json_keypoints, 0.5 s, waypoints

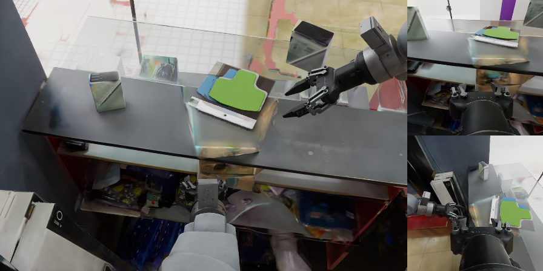R 462 -121 185, 61 40 -69, 46 -88 -10, 69. L 566 47 -32, 55 -58 -60, -74 -67 -3, 70. Camera 252 420 830, 37 -45 -81, -77 -64 0
{"right": {"points": [388.8, -169.1, 267.4, 440.9, -82.1, 189.2, 482.3, -160.6, 180.5]}, "left": {"points": [500.2, 117.1, 39.7, 532.8, 17.0, -33.4, 599.7, 77.1, -30.5]}}

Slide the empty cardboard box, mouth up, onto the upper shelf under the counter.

{"done": true}
